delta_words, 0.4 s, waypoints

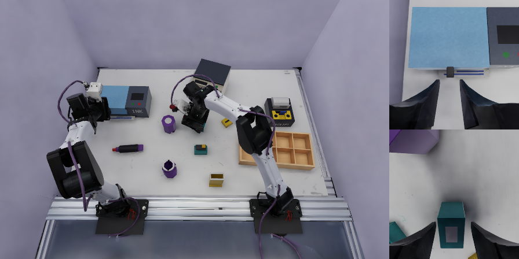R 16 933 518, -24 97 6, 30 1 96, 63. L -401 844 543, 1 58 82, 100 1 -2, 35. Camera 957, -1 88 47, 100 1 0

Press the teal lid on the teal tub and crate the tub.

R left 1 up 8 tipaway 1 ccw 1 L right 0 tipaway 0 open 1
